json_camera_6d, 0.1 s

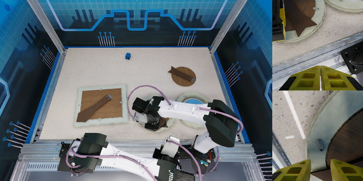R 86 189 806, 3 51 86, 24 -84 49, 24. L 138 266 679, 25 -20 95, 93 32 -18, 0. Camera 844, 0 -50 -87
{"right": {"position": [0.086, 0.189, 0.806], "rotation": [-0.971, -0.186, 0.150, 0.236, -0.839, 0.490], "gripper": 0.024}, "left": {"position": [0.138, 0.266, 0.679], "rotation": [0.269, -0.926, -0.263, 0.930, 0.321, -0.179], "gripper": 0.000}}

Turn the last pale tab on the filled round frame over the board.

{"right": {"position": [0.078, 0.193, 0.820], "rotation": [-0.974, -0.191, 0.124, 0.227, -0.843, 0.488], "gripper": 0.025}, "left": {"position": [0.139, 0.264, 0.677], "rotation": [0.267, -0.925, -0.269, 0.930, 0.321, -0.178], "gripper": 0.000}}
